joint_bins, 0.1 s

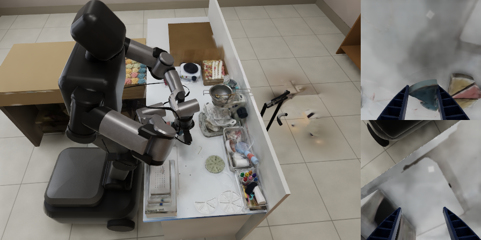R joints -80 -46 100 -129 122 -69 49, 204 -99 84, 0 0 -100, 49 87 0, 60. L joints -70 15 -74 -67 -118 -89 -86, 338 28 49, -5 20 -98, -95 -30 -1, 38. Camera 312 -739 1142, 2 62 -79, 100 -2 0

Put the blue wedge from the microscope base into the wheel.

128 128 128 128 128 128 128 151 125 129 123 128 132 131 127 68
